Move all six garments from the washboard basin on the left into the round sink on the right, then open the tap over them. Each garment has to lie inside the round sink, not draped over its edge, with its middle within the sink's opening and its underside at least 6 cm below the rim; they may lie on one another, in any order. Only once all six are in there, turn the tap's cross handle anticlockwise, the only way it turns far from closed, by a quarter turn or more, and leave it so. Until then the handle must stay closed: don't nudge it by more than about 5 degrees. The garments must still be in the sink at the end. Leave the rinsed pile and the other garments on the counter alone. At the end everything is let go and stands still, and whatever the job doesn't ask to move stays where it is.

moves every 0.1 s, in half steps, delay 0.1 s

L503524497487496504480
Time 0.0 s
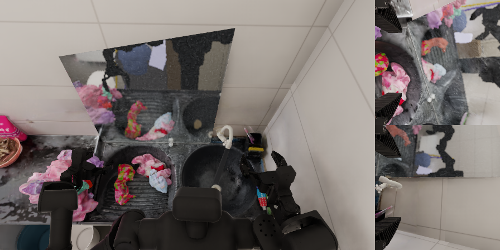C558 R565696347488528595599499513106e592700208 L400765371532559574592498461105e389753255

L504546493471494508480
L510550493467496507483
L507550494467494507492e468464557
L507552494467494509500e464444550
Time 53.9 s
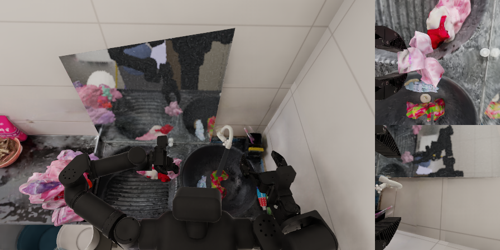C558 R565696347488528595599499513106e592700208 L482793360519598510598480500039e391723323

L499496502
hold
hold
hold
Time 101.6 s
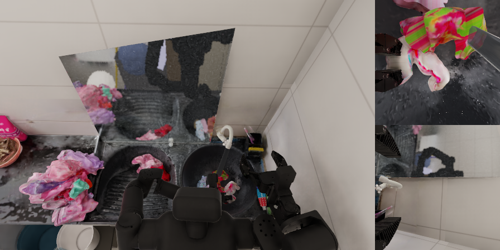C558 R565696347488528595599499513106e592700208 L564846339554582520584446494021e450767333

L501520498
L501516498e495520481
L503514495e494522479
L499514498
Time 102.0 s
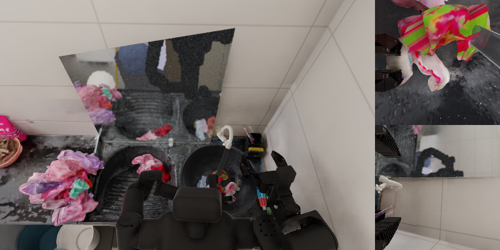C558 R565696347488528595599499513106e592700208 L565849339554582520584446493021e450769331

L498512501
L501512502
L502510499
L501506498e496514487
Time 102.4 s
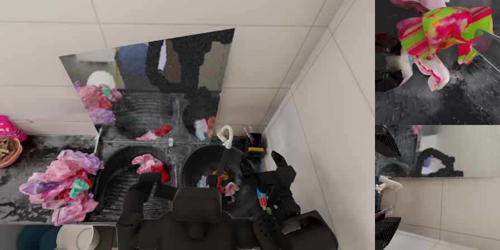C558 R565696347488528595599499513106e592700208 L565852340553582520584446494020e450770330

L503502495e494512487
L499504498
hold
hold
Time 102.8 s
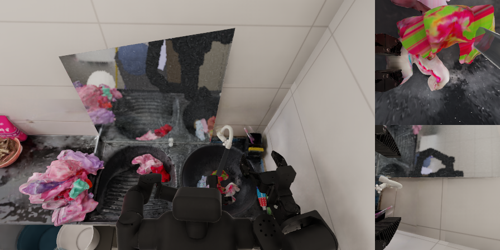C558 R565696347488528595599499513106e592700208 L565852339554582520584446494020e450772328

hold
hold
hold
hold
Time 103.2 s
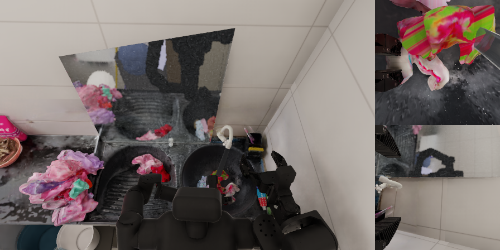C558 R565696347488528595599499513106e592700208 L565852339554582520584446494020e450772328

hold
hold
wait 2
L500500500499500498540
L500500500499500498540
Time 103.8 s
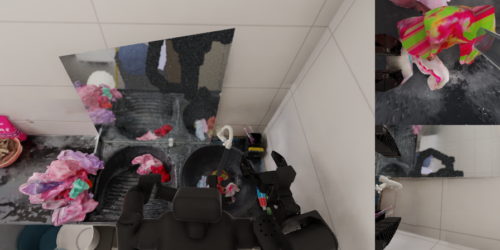C558 R565696347488528595599499513106e592700208 L565852339554582520584446494025e450772328

L498500499500500500539
L499500498500500500520
L499500498500500500508
hold
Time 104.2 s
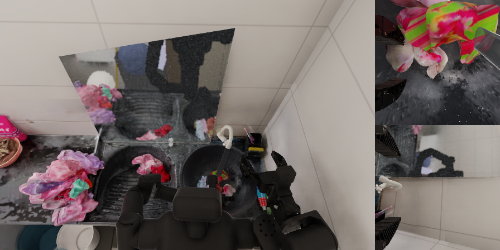C558 R565696347488528595599499513106e592700208 L565852339554582520584446494062e450772328

hold
hold
hold
L486470494
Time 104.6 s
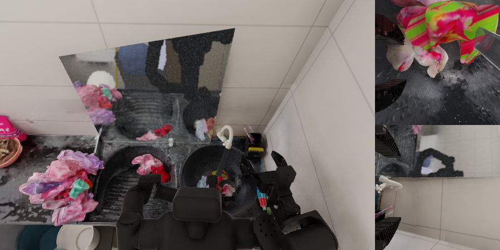C558 R565696347488528595599499513106e592700208 L565852339554582520584446494063e449772328

L472440489
L461414501499498502500
L453406509497494505500
L449400518495492504500e446474513
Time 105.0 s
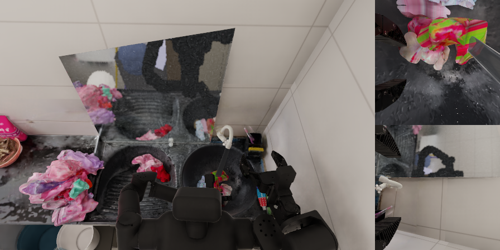C558 R565696347488528595599499513106e592700208 L557841337551583519585448496063e442769330

L447402517495492504500e447472511
L437410526495492505500
L429418528493492506500
L431442534496490507500
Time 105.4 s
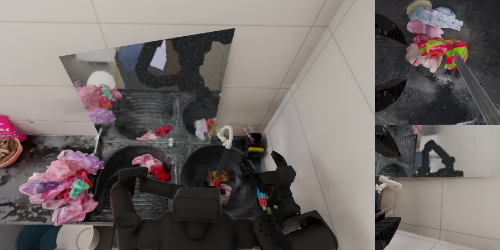C558 R565696347488528595599499513106e592700208 L544823341546587518588453504063e430763333

L439462534498492507500
L438474530496492507500
L463482523497494503500
L464488520499496502500
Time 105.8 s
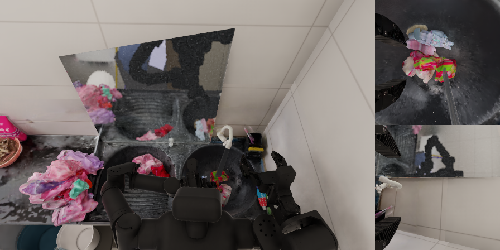C558 R565696347488528595599499513106e592700208 L531816347540590517590458512063e419756333

L447490525497494505500
L433490535496492507500
L461490523497496505500
L461490523499494504500
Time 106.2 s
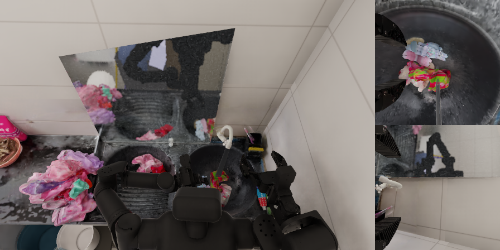C558 R565696347488528595599499513106e592700208 L521815351536592516591462516063e413752331

L445490526495494505500
L433490533496492507500e459458493
L460492526499494504500e477468500
L461492523499494504500
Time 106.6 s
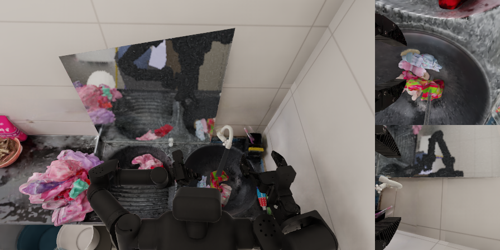C558 R565696347488528595599499513106e592700208 L511814355532594515592466521063e406747330

L447492525495494505500
L433490535496492507500
L458494526499494504500
L459498524499494504500
